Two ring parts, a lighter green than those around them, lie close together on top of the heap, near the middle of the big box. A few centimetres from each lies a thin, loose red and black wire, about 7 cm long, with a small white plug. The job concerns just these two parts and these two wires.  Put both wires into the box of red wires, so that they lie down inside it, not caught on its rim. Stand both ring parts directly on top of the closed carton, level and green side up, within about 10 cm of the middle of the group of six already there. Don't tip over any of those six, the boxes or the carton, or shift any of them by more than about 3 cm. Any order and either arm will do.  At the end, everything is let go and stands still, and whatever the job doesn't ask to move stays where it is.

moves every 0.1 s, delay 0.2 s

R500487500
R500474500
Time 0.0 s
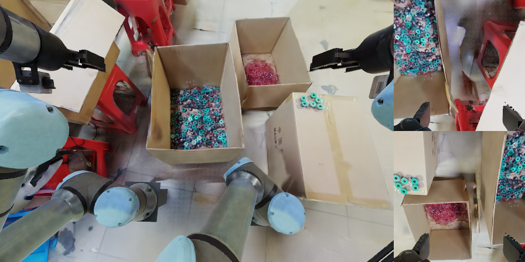C571 R585586325503588548400502503087 L421590331499589545400497505087

R486475508498496497500
R472488516495493494500
R459519522493490492500
R459540523493490492500
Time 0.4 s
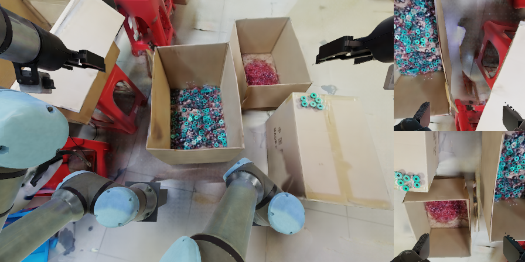C571 R582579326504588546400504500087 L421590331499589545400497505087

R459559522493490493500
R461560521493490494500
R463562520493490494494
R464562520493490494494
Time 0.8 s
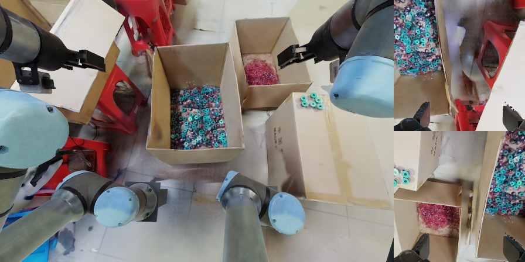C571 R566596335507592538402514486087 L421590331499589545400497505087

R464563520493491494489
R464562519494491495495
R464563519494491495490
R464563519494490495495
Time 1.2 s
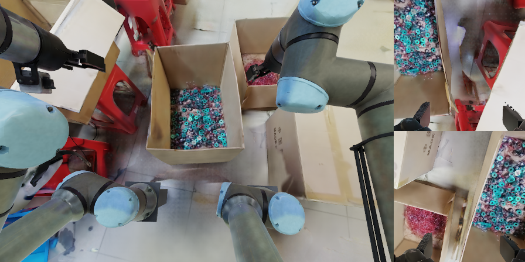C571 R555616342510594532405518474079 L421590331499589545400497505087

R464563519493490495489
R464563518493490495494
R464563518493491495489
R465564518493491496494
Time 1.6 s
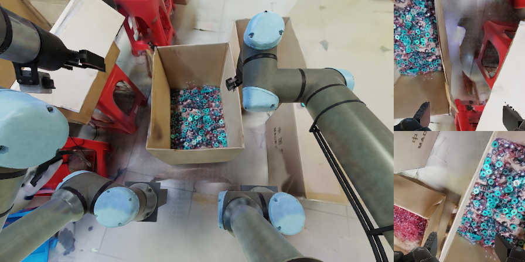C571 R542638349512596526410522461068 L421590331499589545400497505087

R465564519493491496489
R465563520493490496494
R464563520493490496489
R465563519493490497495
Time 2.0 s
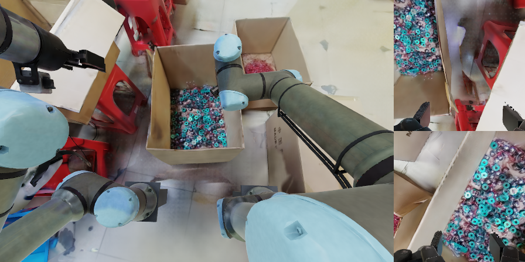C571 R529661355515597519417522449057 L421590331499589545400497505087

R466563519493491497489
R466563519493491497494
R466564519493491497492
R466564518493491498500
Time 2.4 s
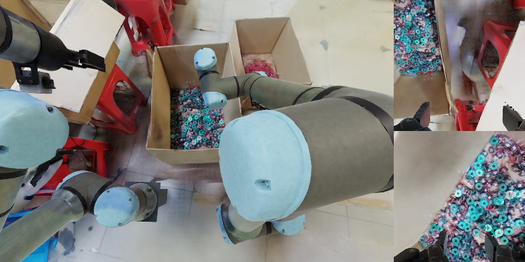C571 R516687363517598511425520437043 L421590331499589545400497505087

R467565518492491498500
R468565518492491499500
R470567517492491499500
R472568515493492500500
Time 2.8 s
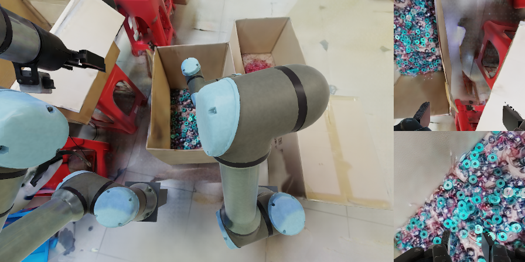C571 R505707369519598505432516428041 L421590331499589545400497505087

R475570514493492501500
R478571512492493503500
R485571509493494504500
R490569507494495505500
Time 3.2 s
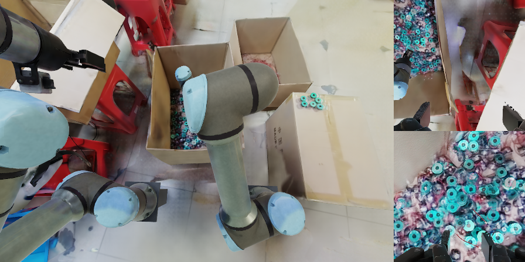C571 R496731374518598497440509421041 L421590331499589545400497505087

R498559503496497503500
R500548502498498502500
R503534499
R503527499
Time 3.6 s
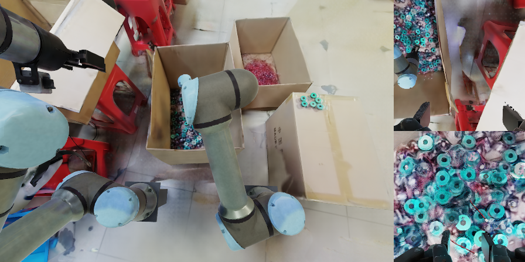C571 R493755376514599491444501417041 L421590331499589545400497505087

R502514499
R500507500
hold
hold
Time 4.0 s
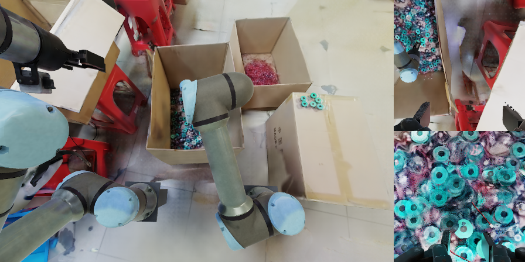C571 R493763376514599491445500417041 L421590331499589545400497505087

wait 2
R502509499
R504519498
R506527497
R506528497
R505522497
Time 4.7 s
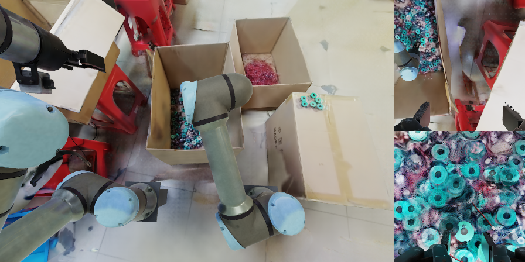C571 R494767375513599491445500417041 L421590331499589545400497505087

R503516498
R502509500
R501506500
R501503500
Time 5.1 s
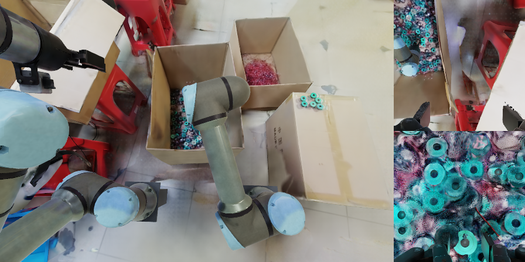C571 R495775374513599491445500417041 L421590331499589545400497505087

hold
hold
hold
hold
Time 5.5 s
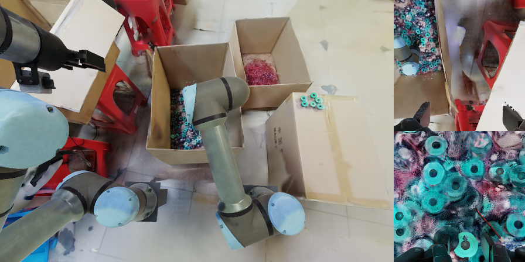C571 R496776374513599491445500417041 L421590331499589545400497505087

R501500501500500500460
R501500501500501500460
R500500500500500500460
R500500499499500500471
R500500499499499500471
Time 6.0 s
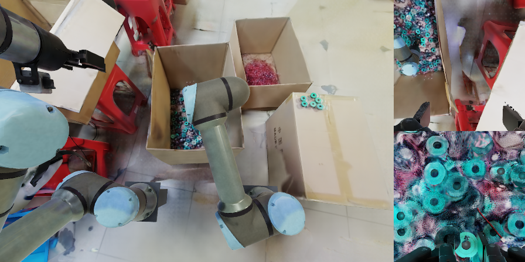C571 R496776375513599491444500417029 L421590331499589545400497505087

R500500499500500500471
R499492501
R498485501
R496472503
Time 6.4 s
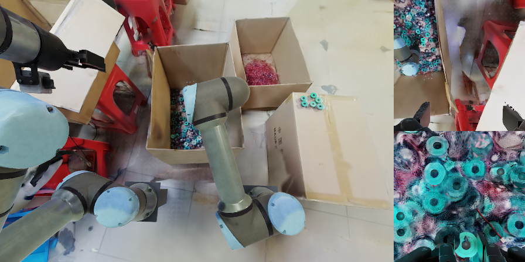C571 R496776374513599491445500417029 L421590331499589545400497505087

R494466503
R496474503
R498488501
hold
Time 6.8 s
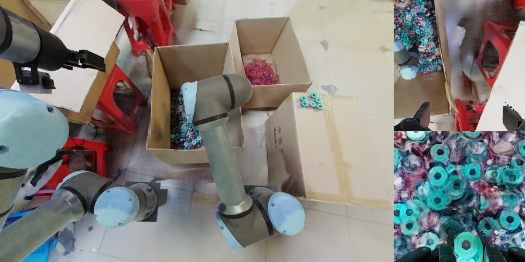C571 R495767375513599491445500417029 L421590331499589545400497505087

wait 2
R500485501
R500472501
R501450499501500498490
R503439497501500496490
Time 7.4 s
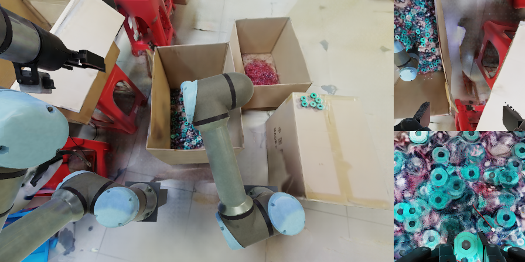C571 R495763375513599491445500417029 L421590331499589545400497505087

R508428495502499494490
R512426494503498494490
R518425491504498494490
R521426490503498495490
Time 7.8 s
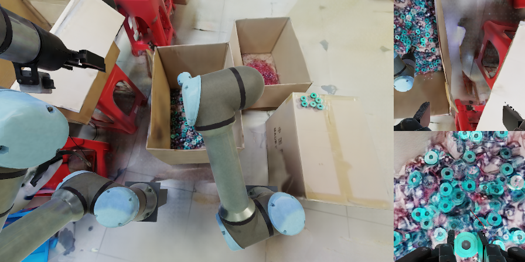C571 R496742374518598493445504416029 L421590331499589545400497505087

R525427489503498496490
R528428489503498497490
R530429488503499498490
R531430489502499498490
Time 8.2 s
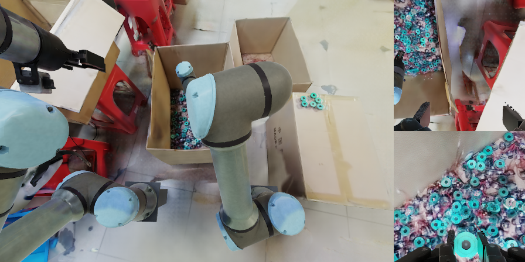C571 R504715370524597497448511415029 L421590331499589545400497505087

R534432488502499498490
R535432488503498498490
R539434487503498498490
R540435487
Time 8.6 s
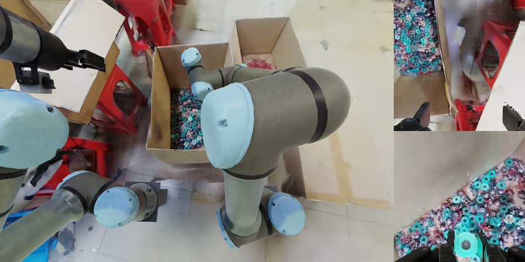C571 R515690366527596501450515415029 L421590331499589545400497505087

R546440486
R549443485501500500490
R558453485
R563461485
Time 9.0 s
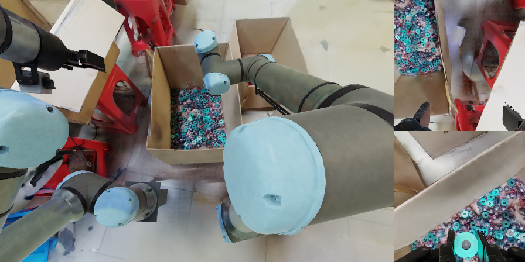C571 R530668361528596503451517414029 L421590331499589545400497505087

R570473485
R572480485499501501490
R574488485499501502490
R574492486498502502490
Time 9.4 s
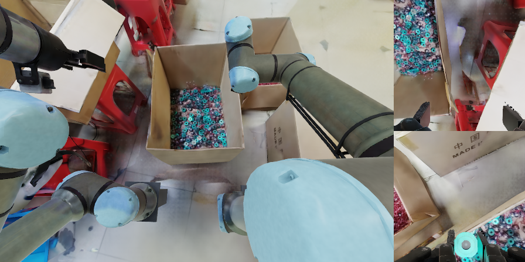C571 R553655355528596504451518415029 L421590331499589545400497505087

R575496485498501502490
R575498486498502502490
R576501486499501502490
R575503487499502502490
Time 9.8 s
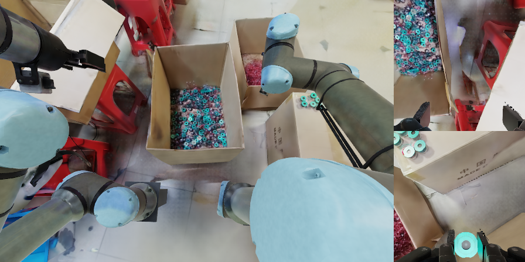C571 R580652350526597501449514415029 L421590331499589545400497505087

R575506486498501502490
R574508486498502502490
R574514487498502502490
R574517488498502502490
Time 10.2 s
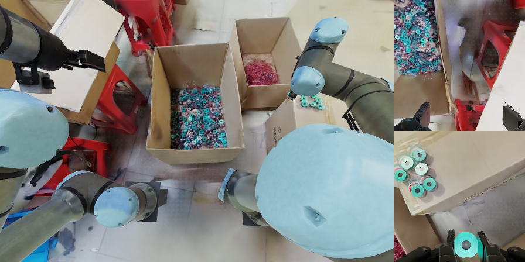C571 R610654344523597498447511416029 L421590331499589545400497505087

R567528489498501502490
R560536490498501502490
R539542493
R523542495
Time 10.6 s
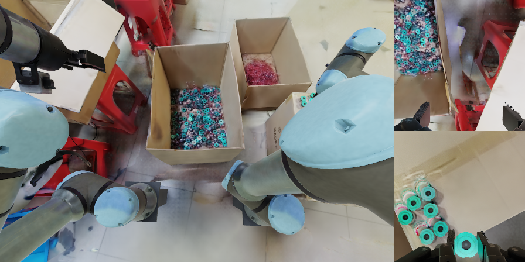C571 R632661341521598496445508417029 L421590331499589545400497505087

R507534499
R503528499
R500515500
R500507499
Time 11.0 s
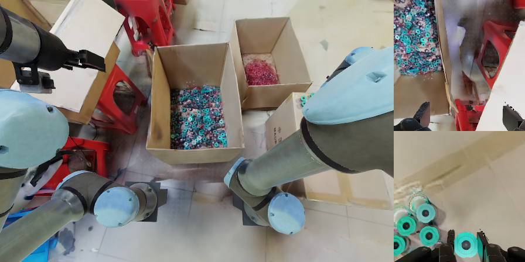C571 R640674339520598495445507417029 L421590331499589545400497505087

hold
hold
R500507499
R500515498
R500517498
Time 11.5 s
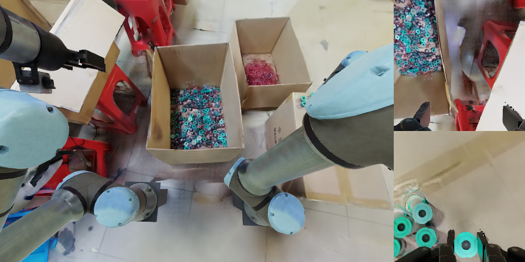C571 R640677339520598495445507417029 L421590331499589545400497505087

R500513499
R500506499
R500504499
R500501499500500500514
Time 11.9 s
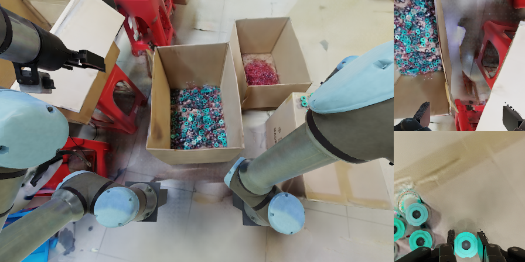C571 R640682339520598495445507417029 L421590331499589545400497505087

R500500500500500500512
R500500500500500500512
R500500500500500500507
hold
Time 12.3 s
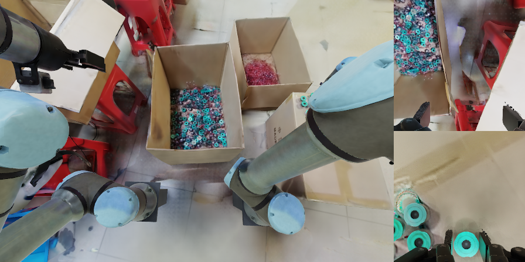C571 R640683338520598495445507417038 L421590331499589545400497505087

hold
R500486500
R499473500
R486455503501501500500
R472448506502502500500
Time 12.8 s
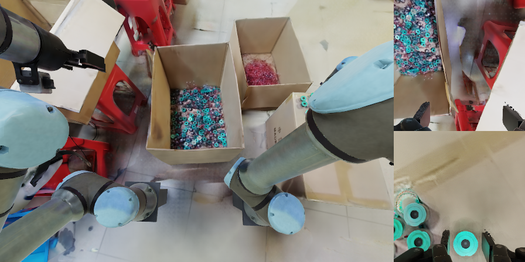C571 R640680338520598495445507417041 L421590331499589545400497505087

R450451510503503499500
R439460511503503499500
R429473512503503498500
R427478511503504499500
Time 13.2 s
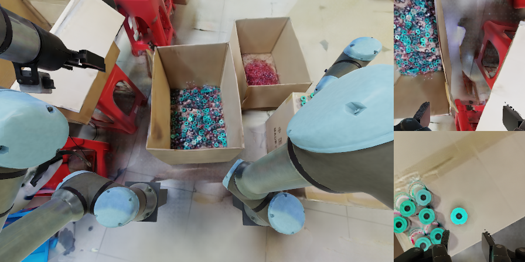C571 R625662341520598497442510419041 L421590331499589545400497505087

R425485512503504499500
R425487511503504499500
R424491512503504499500
R424492512504504498500
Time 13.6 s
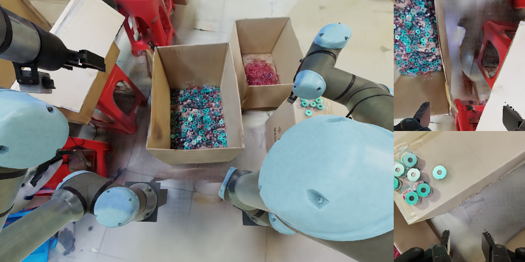C571 R603656345521598499439513422041 L421590331499589545400497505087

R424495513504504499500
R424497513504504499500
R424501513503505499500
R424505513503505499500
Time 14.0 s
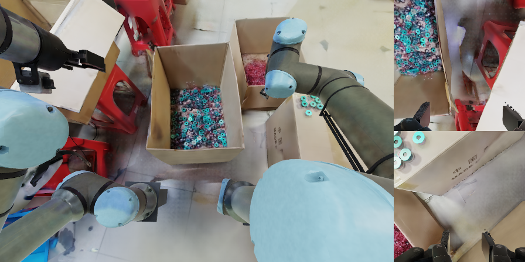C571 R572654350523597503435518426041 L421590331499589545400497505087

R425512513503505499500
R427518514503505500500
R431530514502506501500
R436538514502506501500
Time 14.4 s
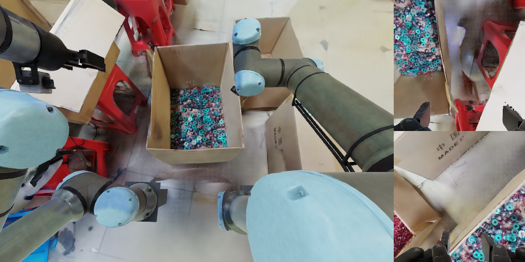C571 R545657355524597505430521431041 L421590331499589545400497505087

R442549513501506502500
R446554514501506502500
R451559513500506503500
R453561513500506503500
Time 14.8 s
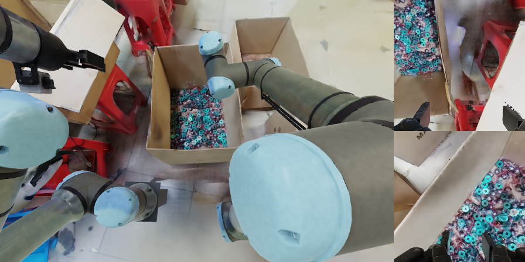C571 R526670359523597505426521437041 L421590331499589545400497505087

R456563512500506504500
R458565512500507504500
R460566511500506504500
R461567511500506504500
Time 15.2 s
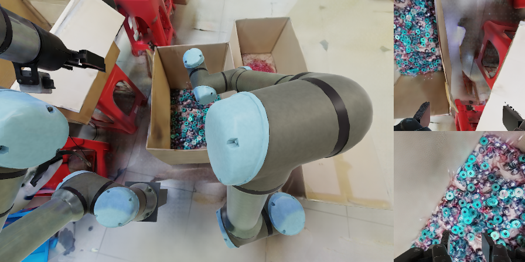C571 R507695364518598504419517444041 L421590331499589545400497505087

R463568510500505505500
R464569510499506505500
R468570510499505506500
R470571510499505507500
